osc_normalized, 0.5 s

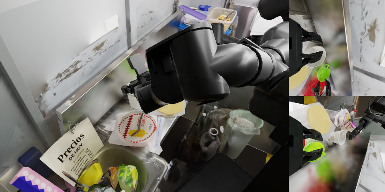R 465 148 107, 19 84 -52, 97 -9 21, 34. L 428 379 154, 82 -9 -56, -5 -99 10, 33. Camera -159 757 740, 57 -46 -68, -62 -78 0

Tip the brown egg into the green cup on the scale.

[0.000, 0.000, 0.000, 0.000, 0.000, 0.000, 0.27, 0.029, 0.001, -0.015, -0.041, -0.051, 0.068, 0.28]
